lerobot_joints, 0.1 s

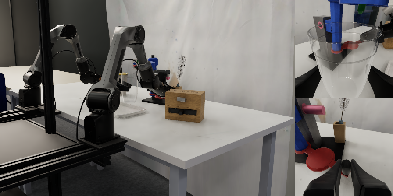R joints 16 124 -63 3 -34 -1, 514 -93 70, 86 32 -39, 34 -94 -1, 17. L joints -9 120 -43 44 -63 -15, 427 123 84, 69 -68 -25, -70 -71 0, 85. Camera -523 -1103 349, 65 73 -20, 75 -66 0
{"right_j1.pos": 15.8, "right_j2.pos": 124.5, "right_j3.pos": -63.1, "right_j4.pos": 2.8, "right_j5.pos": -33.6, "right_j6.pos": -0.7, "right_grip.pos": 17, "left_j1.pos": -8.6, "left_j2.pos": 119.7, "left_j3.pos": -43.5, "left_j4.pos": 44.1, "left_j5.pos": -63.2, "left_j6.pos": -14.9, "left_grip.pos": 85}

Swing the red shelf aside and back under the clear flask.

{"right_j1.pos": 15.5, "right_j2.pos": 125.8, "right_j3.pos": -66.1, "right_j4.pos": 3.7, "right_j5.pos": -31.3, "right_j6.pos": -1.2, "right_grip.pos": 0, "left_j1.pos": -8.5, "left_j2.pos": 119.6, "left_j3.pos": -43.8, "left_j4.pos": 44.2, "left_j5.pos": -62.9, "left_j6.pos": -14.4, "left_grip.pos": 44}
